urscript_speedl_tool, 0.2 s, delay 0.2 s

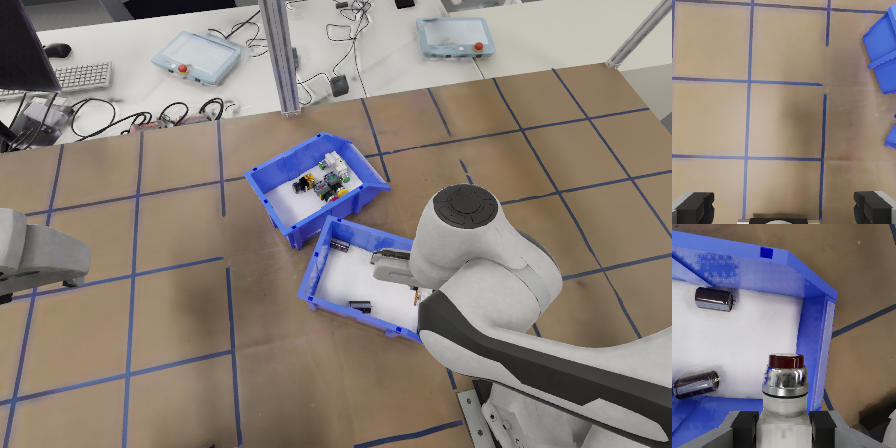R 175 597 138, 9 99 -11, 97 -11 -20, 27. L -393 412 94, 2 100 1, 97 -2 24, 78. Camera 799, 0 91 41, 100 0 0

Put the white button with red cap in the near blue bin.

speedl(in_tool([0.002, -0.005, 0.110, -0.01, -0.03, 0.06]), a=5) # right
rq_move(255) # right
speedl(in_tool([0.000, 0.000, 0.000, 0.00, 0.00, 0.00]), a=5) # left
rq_move(0) # left
